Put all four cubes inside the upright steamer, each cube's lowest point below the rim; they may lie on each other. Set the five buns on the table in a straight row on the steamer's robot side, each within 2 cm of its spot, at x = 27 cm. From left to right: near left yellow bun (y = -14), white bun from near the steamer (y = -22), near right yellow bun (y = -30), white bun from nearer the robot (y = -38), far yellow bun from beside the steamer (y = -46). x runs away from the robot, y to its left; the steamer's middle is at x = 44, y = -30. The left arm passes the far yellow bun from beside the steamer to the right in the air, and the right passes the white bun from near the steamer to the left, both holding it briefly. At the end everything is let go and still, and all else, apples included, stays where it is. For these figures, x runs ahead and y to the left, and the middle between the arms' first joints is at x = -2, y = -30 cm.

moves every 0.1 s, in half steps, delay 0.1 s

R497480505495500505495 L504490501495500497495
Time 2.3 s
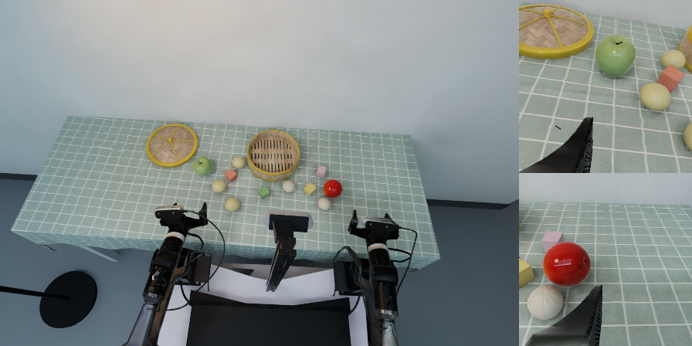C561 R595719330517535592599494484098 L443722342510543590599488495098

R493462511487500509495 L510480502490502491495
R486430532476498515492 L520460509479500485492
R482408549467498519492 L530448513470500478492
R480416565465498518492 L536448521466498479492
R478438573467500517492 L539456524466498479492
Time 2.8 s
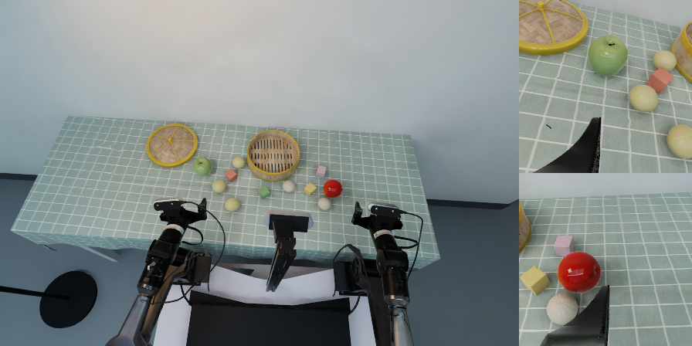C561 R592708335511550586599502486087 L446715344513552585598481497086

R482458568470504513492 L538468522469496482492
R483474570469504509492 L541474524470494487492
R480484575469502509492 L544478529470492489492
R477492579469502509492 L541478535471490493492
R470504579469502509492 L545484536472488495492
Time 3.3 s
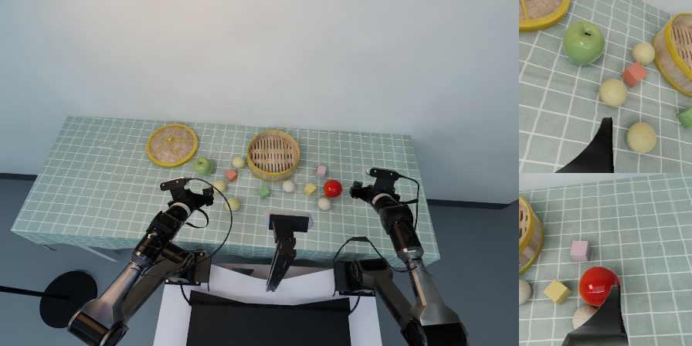C561 R588701350507569572599507484072 L455707349518567572595469504071

R467516578469502509492 L551492535470490497492
R465524576469502507492 L556498534470488497492
R475518554478502505495 L539500526479492501495
R474524549478504505500 L546508523481490502500
R471534553476504505500 L554514525479488503500
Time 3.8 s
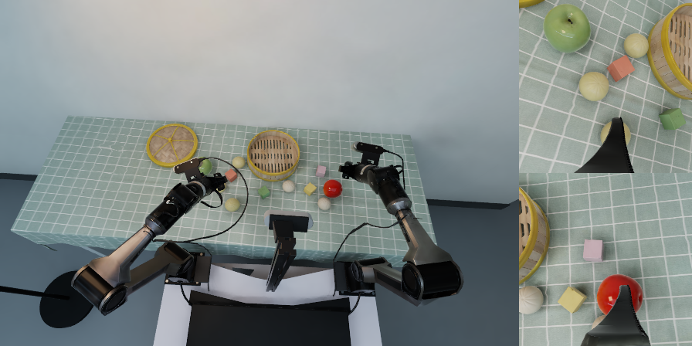C561 R582705365504583556598508482060 L465705356516578560594469516059

R465544561472504504500 L563516530476486505500
R473534545479502503500 L546512523482490506500
R472540539479502501500 L547520518484490508500
R468548540477504501500 L553526517484488508500
R462558544475504500500 L565532520483486510500
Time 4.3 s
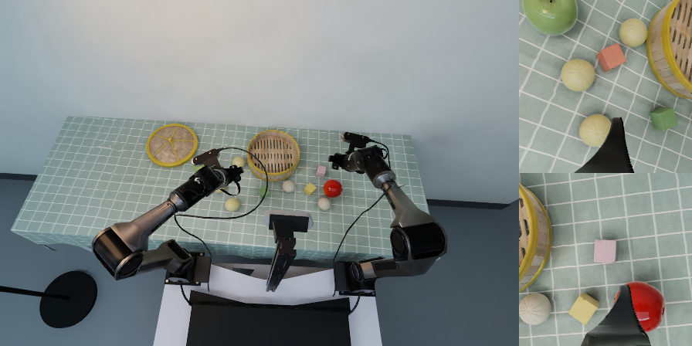C561 R577714375503591542597507478060 L476709361510587549593474527059

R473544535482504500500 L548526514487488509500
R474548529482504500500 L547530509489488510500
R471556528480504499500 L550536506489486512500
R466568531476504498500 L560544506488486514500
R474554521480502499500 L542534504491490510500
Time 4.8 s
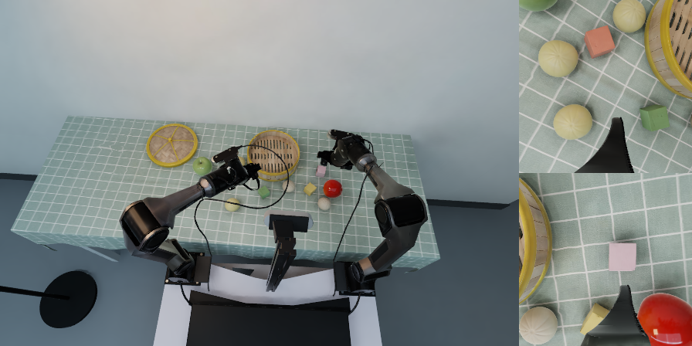C561 R571726382505596528597502476060 L488715363501591541591483537059

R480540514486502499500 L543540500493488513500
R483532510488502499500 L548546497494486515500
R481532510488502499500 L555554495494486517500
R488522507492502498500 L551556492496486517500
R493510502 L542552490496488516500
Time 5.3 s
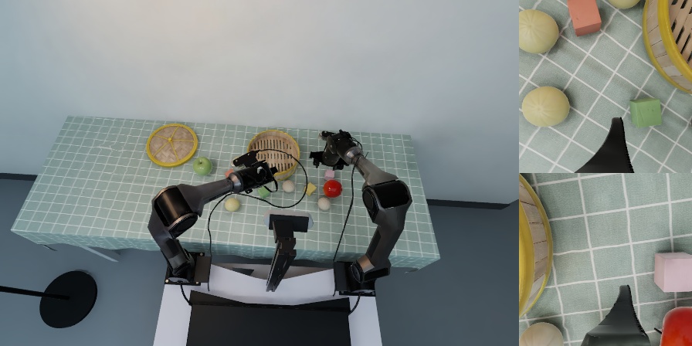C561 R567735385506598519597499475060 L500724364491593536589491544059

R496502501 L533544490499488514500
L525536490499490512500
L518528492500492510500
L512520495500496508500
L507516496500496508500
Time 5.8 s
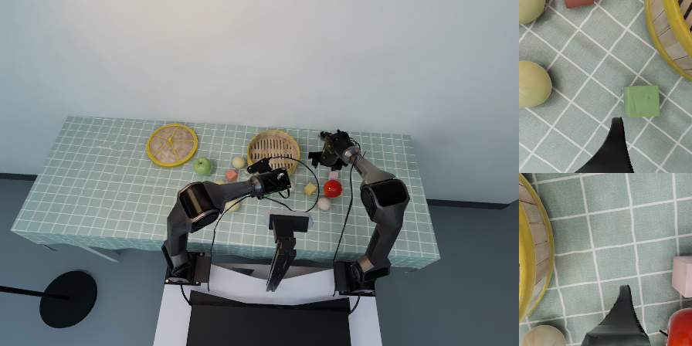C561 R566736385506598518597499474060 L507733362483593534587498550059

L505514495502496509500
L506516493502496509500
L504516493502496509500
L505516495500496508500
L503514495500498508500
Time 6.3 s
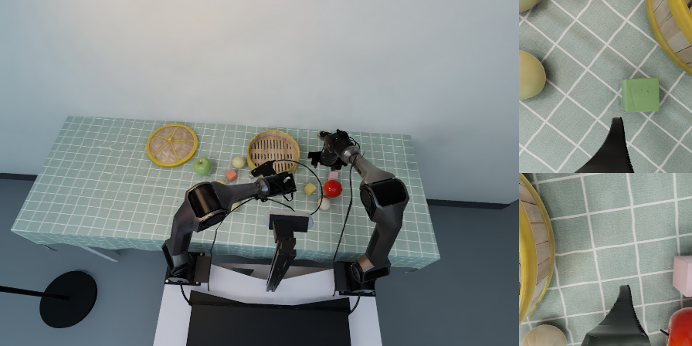C561 R566736385506598518596499474060 L510736361480592534586500552059

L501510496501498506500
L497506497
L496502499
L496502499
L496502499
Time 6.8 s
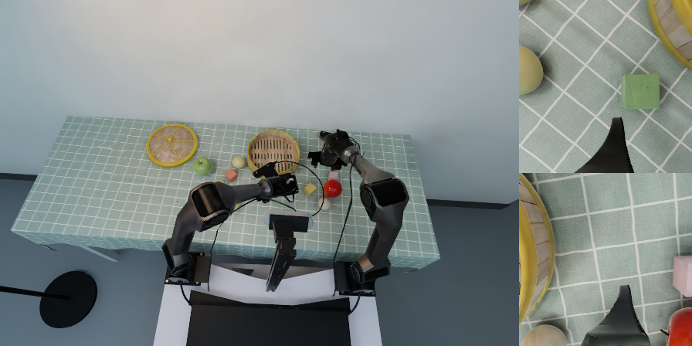C561 R566736385506598518596499474060 L511737360478592533585501552059

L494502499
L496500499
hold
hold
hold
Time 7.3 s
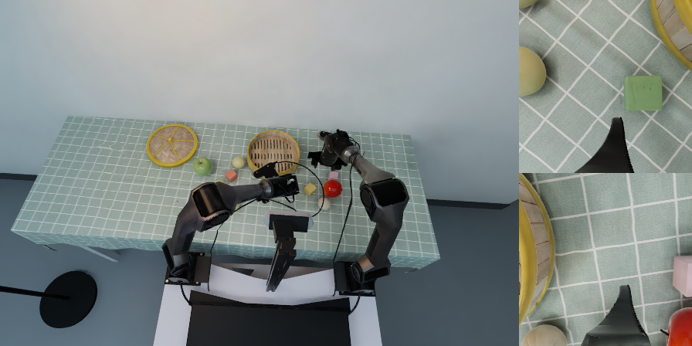C561 R566736385506598518596499474060 L510737360476591534585503553059

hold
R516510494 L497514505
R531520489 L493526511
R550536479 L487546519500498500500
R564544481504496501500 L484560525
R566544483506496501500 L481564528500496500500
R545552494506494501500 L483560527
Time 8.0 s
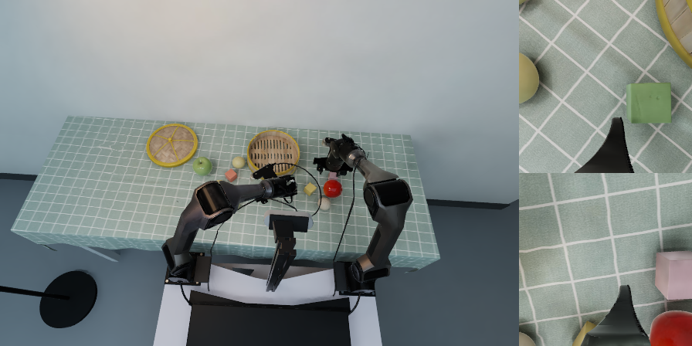C561 R572741382507599515596498474060 L509743362476591534585503553059

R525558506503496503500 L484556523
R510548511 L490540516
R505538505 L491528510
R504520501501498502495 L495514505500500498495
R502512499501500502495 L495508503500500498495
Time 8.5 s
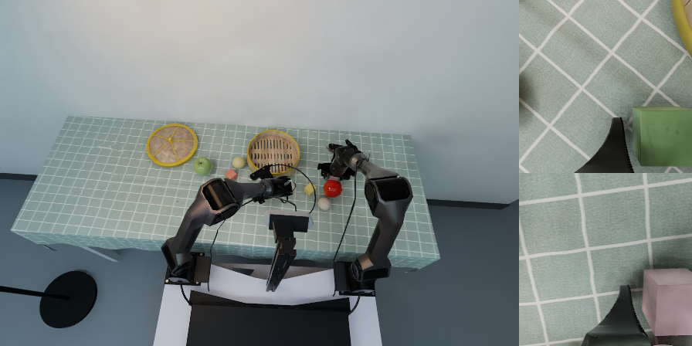C561 R578751382506598517597498476059 L506752366475591534584503554058

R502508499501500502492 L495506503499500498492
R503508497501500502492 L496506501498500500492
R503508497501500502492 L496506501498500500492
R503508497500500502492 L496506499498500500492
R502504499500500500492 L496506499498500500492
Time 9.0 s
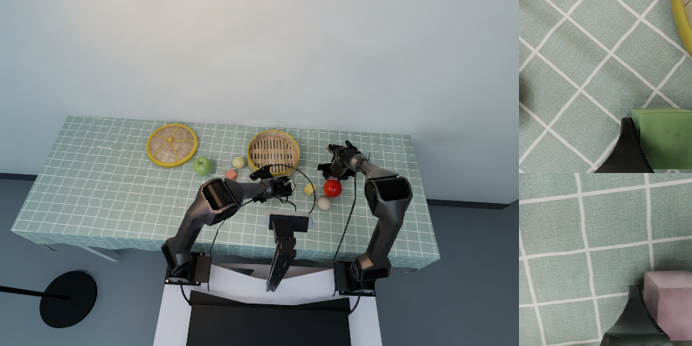C561 R578752382506598517597499477045 L506752366475591534584503554044

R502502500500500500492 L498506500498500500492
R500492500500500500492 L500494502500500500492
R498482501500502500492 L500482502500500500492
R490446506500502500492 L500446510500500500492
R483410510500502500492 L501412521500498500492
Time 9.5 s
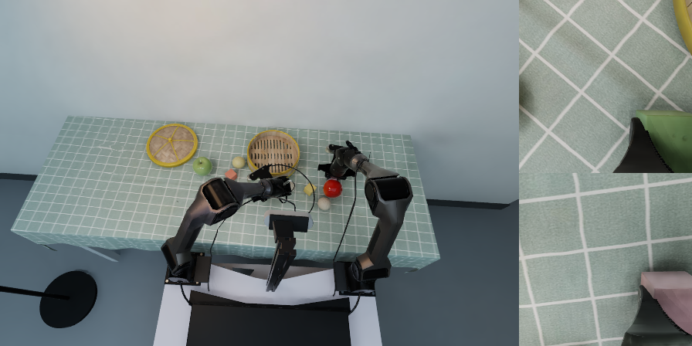C561 R578751382505598517597499477031 L506752367475591534584503553032

R477404511500500500495 L502406527500498498495
R471418509502500500495 L502418527500498498495
R479452503500500500506 L501450515500498498506
R485472501 L501472504
R492482500 L500484500
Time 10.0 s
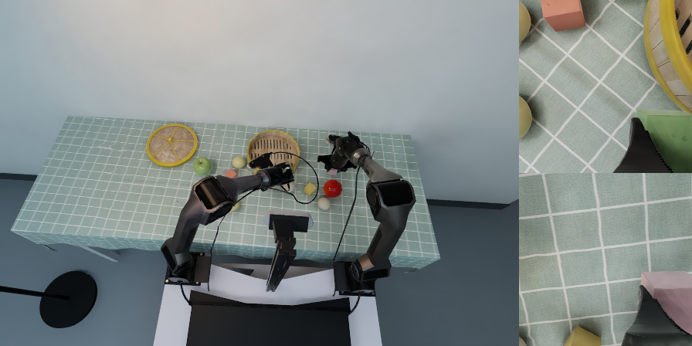C561 R575739384506598517597499477031 L506740372475591534584503554031

R494484501 L502484499
R494484501 L502484499
R493484502 L502488499
R496486501 L502492500
R498490501 L502496500
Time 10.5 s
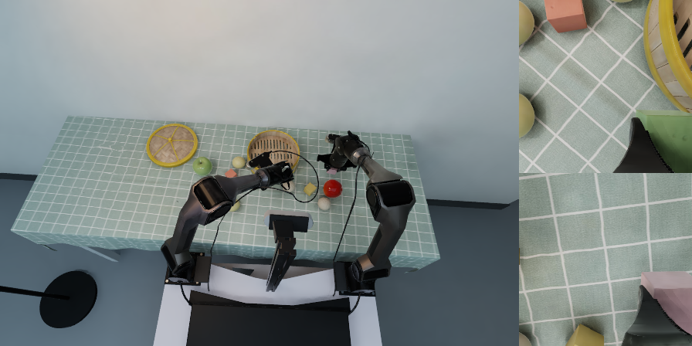C561 R575738384505598518597499477031 L506738372475591534584503554031

R498496500
hold
hold
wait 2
L499478504501504496500
L501458506504506493500
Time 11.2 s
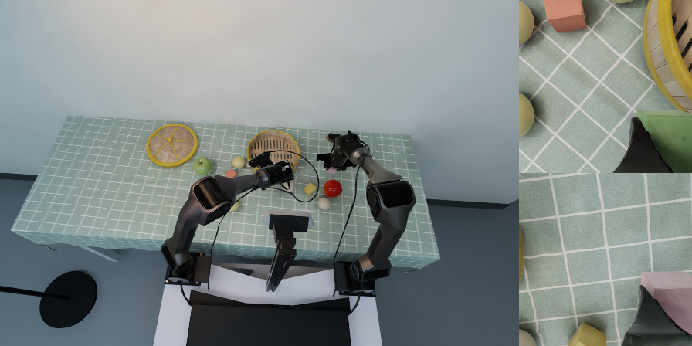C561 R574737384505598518597499476031 L506738372476591534584502554031

L502438544505514489500
L503432579505520489500
L501458597504522493500
L502484595502522499500
L503512589499522504500
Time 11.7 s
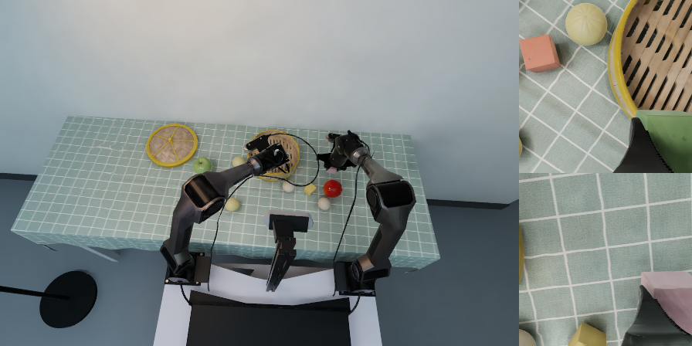C561 R574737384505598518597499476031 L506726384486591539588494546031

L505522563497516503500
L508530562499518504500
L508536568499518504500
L509540580499522506500
L505534563499518504500
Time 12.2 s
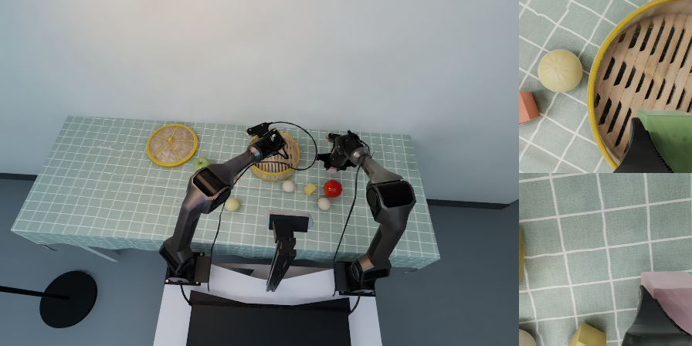C561 R574737384505598518597499476031 L507729399487591539593498536031

L506540561499520504500
L507548565499522504500
L511554575501526506500
L507546555501520504500
L505554547499516504500
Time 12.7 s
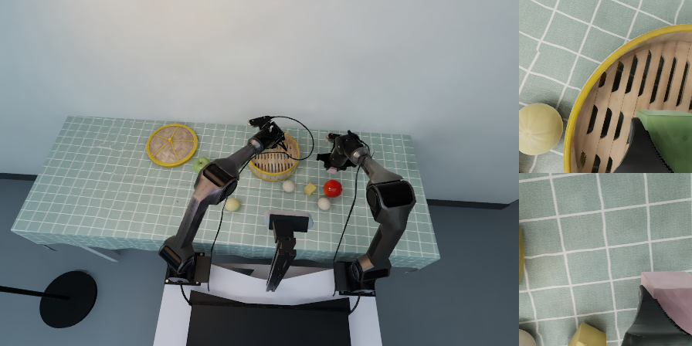C561 R574737384505598518597499476031 L507736411489591540597501524031

L506564543499512504500
L507558531500510502500
L506548516500506500500
L506528508500504498516
L507516506500502498516
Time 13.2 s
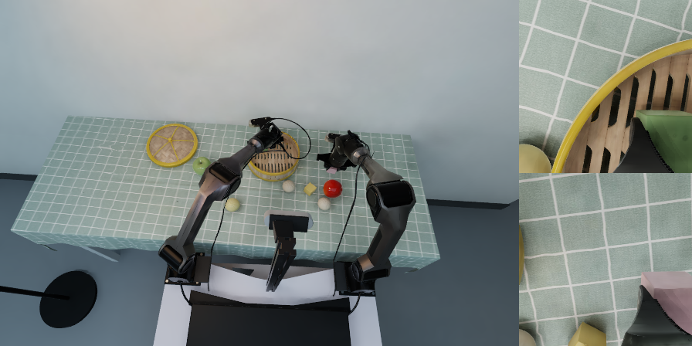C561 R574737384505598518597499476031 L507745418489591539598504517034

L503516503500502500509
L503514503
L504500501
L502488499
L492458484498512500500
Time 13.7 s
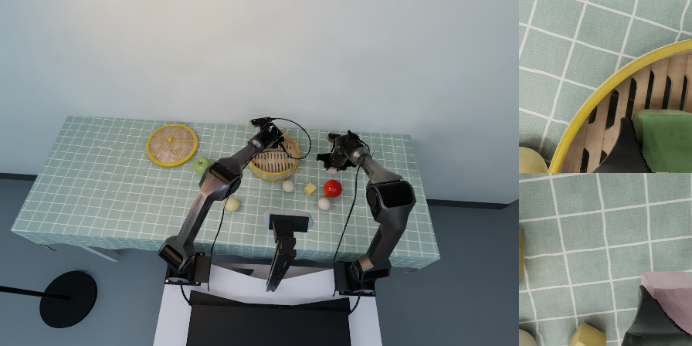C561 R574737384505598518597499476031 L507746418490591539599504517046

L481432469496522501500
L469430458493534504500
L459442455490542506500
L452464451488546507500
L448474450488548507500
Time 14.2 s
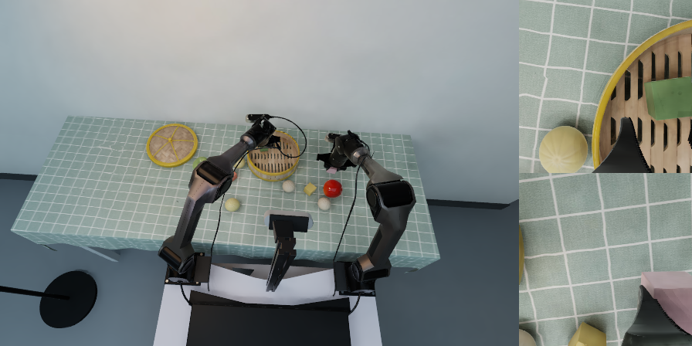C561 R574737384505598518597499476031 L502734411494593536600507497046

L446478450488548505513
L445480448491548504513
L443484447491548502506
L441488445494548501500
L459492463496534499500
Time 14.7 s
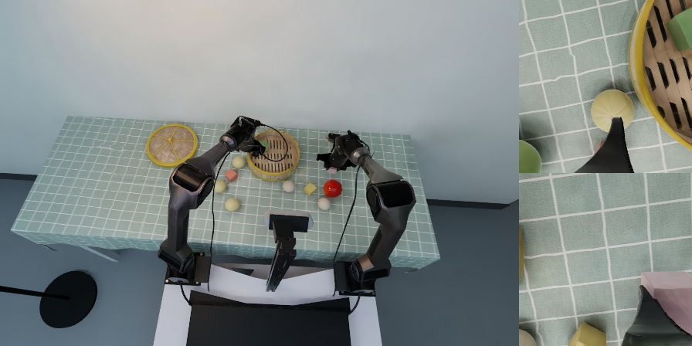C561 R574737384505598518597499476031 L489729399501596528593509464059

L459498463496532499500
L453502458496534499500
L460502461498532500500
L461510466498528500500
L466516471497524497500
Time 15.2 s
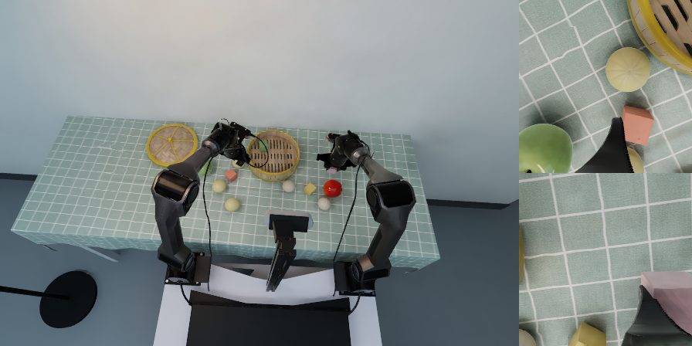C561 R574737384505598518597499476031 L479729390506597522582508443059

L470518472497524497500
L473516475497520497500
L481512483499516498500
L488514489498510500500
L494516492498506500500
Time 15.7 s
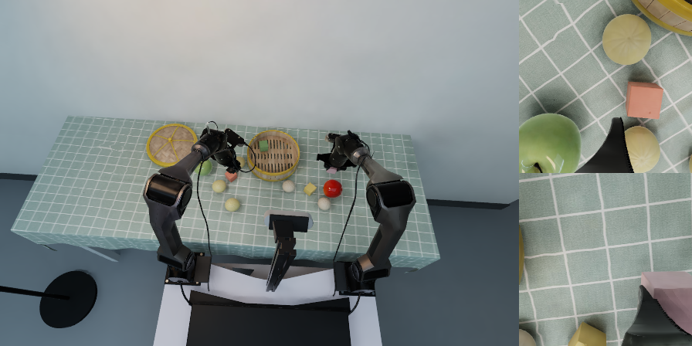C561 R574737384505598518597499476031 L474732385510598518573505432059

L495518495
L495520495496504499500
L495522495
L495524495496504501500
L497524495
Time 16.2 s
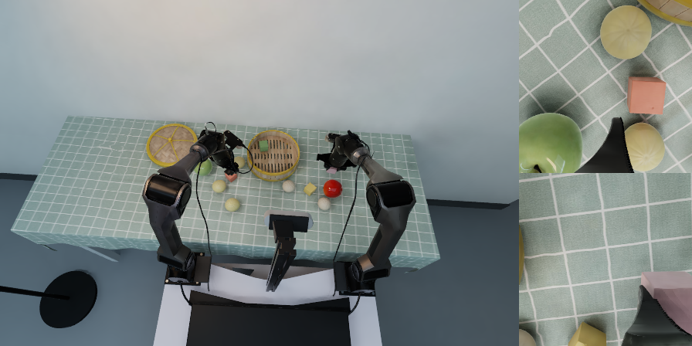C561 R574737384505598518597499476031 L472734384510598516570504429059

L499520496
L499516498
L499514498
L499512498
L499512498
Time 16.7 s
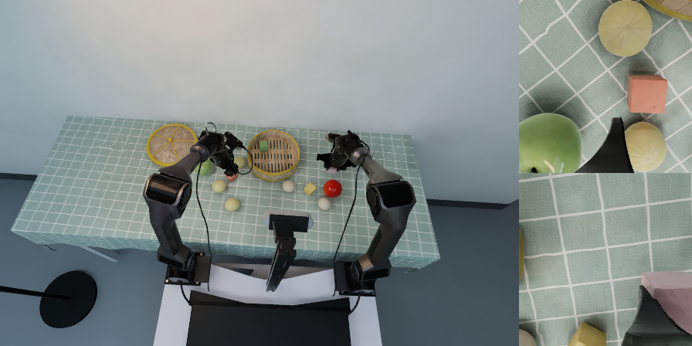C561 R574737384505598518597499476031 L472735384510598515570504428059

L500510498
L500506500
hold
hold
hold
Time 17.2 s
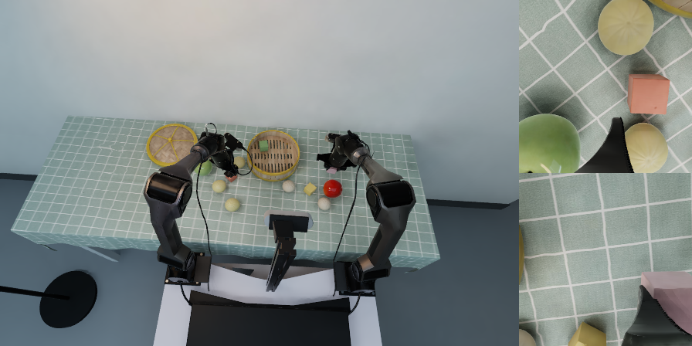C561 R574737384505598518597499476031 L472736384510598514570503428059

hold
R489486503504496501500 L504514501
R478474507506492501500 L507528504
R453466515506482501500 L511548505498500500500
R433464523506474501500 L513560507
R429466528506470501500 L513560505
R423476529502470499500 L513550505
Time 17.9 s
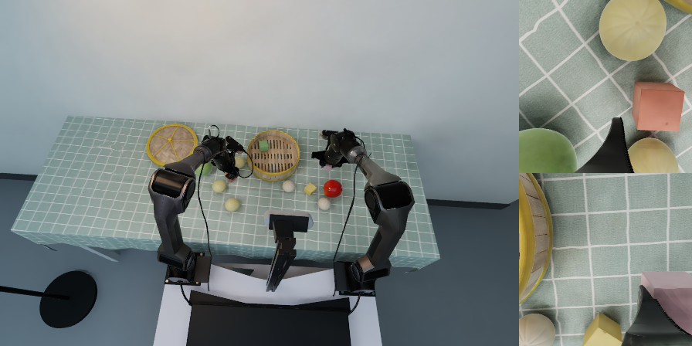C561 R567732386503598521599500485031 L472744385510599513571502429059

R421486528500468498500 L513540505
R422490526500470498500 L511532505
R419496528500468500500 L510522502
R417498529500468500500 L506514499
R417500529500468500500 L507508498
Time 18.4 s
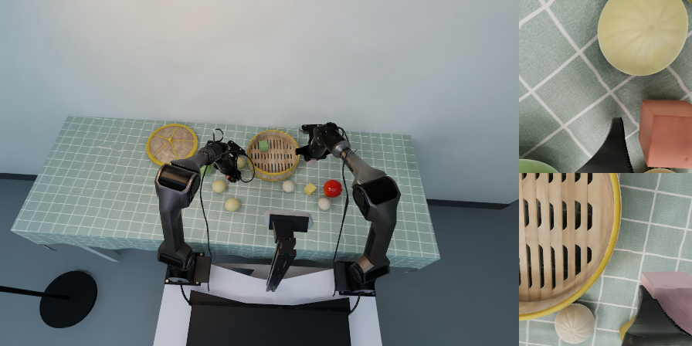C561 R551729391499598522600500506031 L474752386510599513571502429059

R417506527500470498500 L507506498500502498495
R417512527500470498500 L507504498500502498495
R419516528500470498500 L505502497500502500492
R428536524497474497500 L503500497500502500492
R440554520493478496500 L503500497500502500492
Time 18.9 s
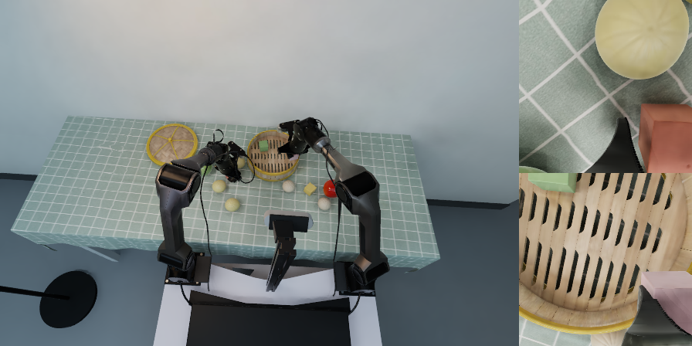C561 R534731396495598521596499527031 L474753386511598514570502429050

R453558515493482496500 L503500497500502500492
R471562509494488499500 L504500499500502500492
R486564507498494500500 L504500499500500500492
R491548510 L502500500500500500492
R493536511 L500500500500500500492
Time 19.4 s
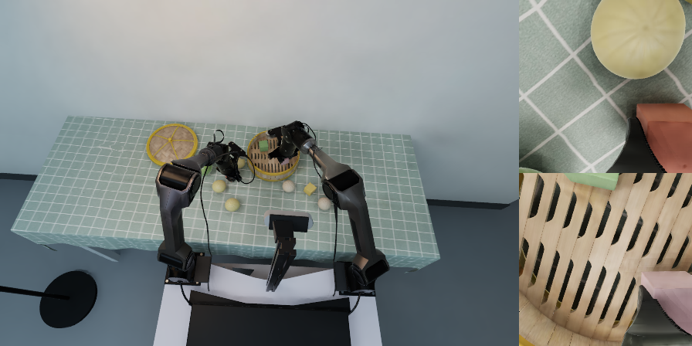C561 R527742397496599515594499535031 L474753385511598514570502428036

R496522509504498501517 L501490502500500500492
R496512507504498501517 L503480503500500500492
R496508507504498501510 L509452504500500500495
R496506507 L517424508500500500506
R496506507 L516420510
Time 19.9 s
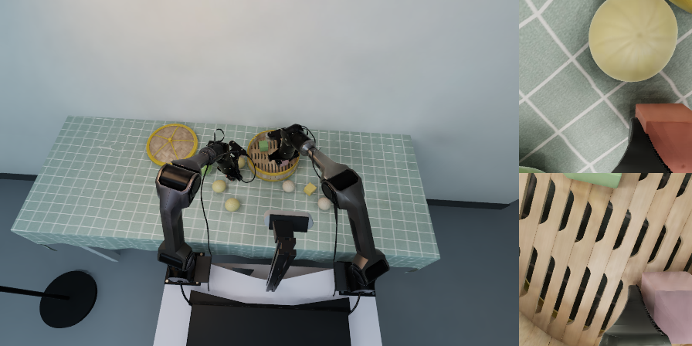C561 R527746397495599515594499535047 L475752386511598513570502428033

R496496507 L514428510
R497488503 L513440507
R503460495502496500500 L507458506
R508432485504494501500 L501474504
R508430483504494501500 L497484503
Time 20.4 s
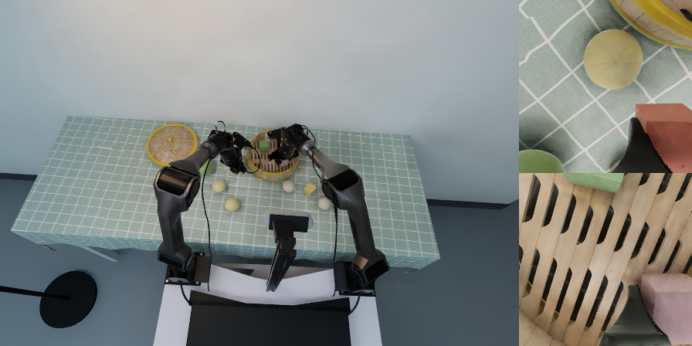C561 R527745398495599516594499535047 L479740387512599512570500428033

R522444462499490498500 L495486503
R535462441493486494500 L495486503
R538472435491484494500 L495486503
R541478432489484493500 L497488503
R544482428487484493500 L500492502
